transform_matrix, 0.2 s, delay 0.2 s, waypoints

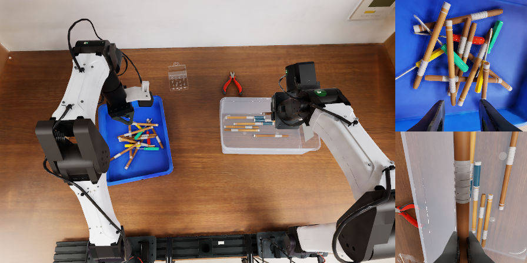R 376 -226 145, 36 1 -93, -93 1 -36, 7. L 385 237 115, -25 -10 -96, -92 -28 27, 30. Camera 67 30 794, 37 -2 -93, -3 -100 1
right matrix: -0.008 -0.934 0.357 0.376 -1.000 0.012 0.010 -0.226 -0.014 -0.356 -0.934 0.145; gripper: 0.007
left matrix: 0.296 -0.921 -0.252 0.385 -0.955 -0.280 -0.097 0.237 0.019 0.269 -0.963 0.115; gripper: 0.030

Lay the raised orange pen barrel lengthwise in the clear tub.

right matrix: -0.038 -0.946 0.323 0.384 -0.999 0.043 0.008 -0.238 -0.022 -0.323 -0.946 0.145; gripper: 0.000
left matrix: 0.298 -0.922 -0.247 0.385 -0.954 -0.283 -0.095 0.238 0.017 0.264 -0.964 0.116
